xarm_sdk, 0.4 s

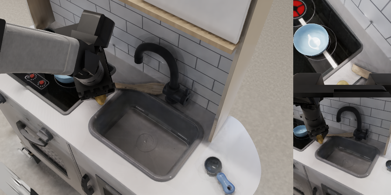R 389 145 88, 39 38 -84, 79 -60 10, 23. Camera 101 -221 677, 48 37 -80, 62 -79 0
arm.set_servo_cartesian([388.7, 144.5, 87.9, 173.3, -32.4, 56.4])
arm.set_gripper_position(268)

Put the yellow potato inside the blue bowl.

arm.set_servo_cartesian([400.4, 254.5, 125.4, 179.0, -41.3, 42.0])
arm.set_gripper_position(0)
